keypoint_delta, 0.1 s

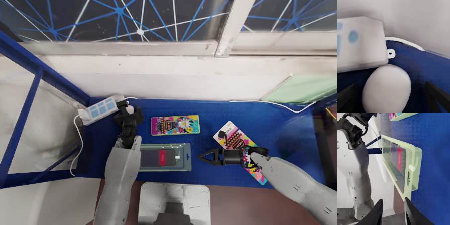R 106 697 20, -96 28 1, 28 96 0, 26. L -230 758 241, -24 64 73, 95 0 31, 83. Camera 776, -4 96 29, 100 4 0

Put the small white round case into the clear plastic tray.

R500502499498496499501504499 L500500500496500499504500502
